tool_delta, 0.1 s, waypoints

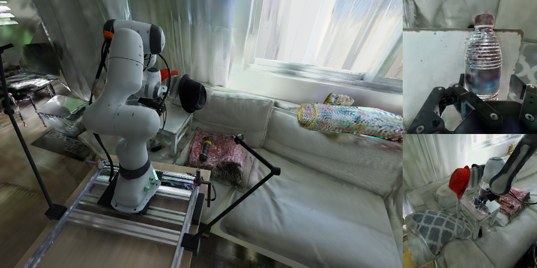R -314 810 1162, -14 97 17, -92 -19 35, 78. Camera 1135, 0 65 76, 100 0 0

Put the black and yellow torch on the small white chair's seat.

R495501500499501500499
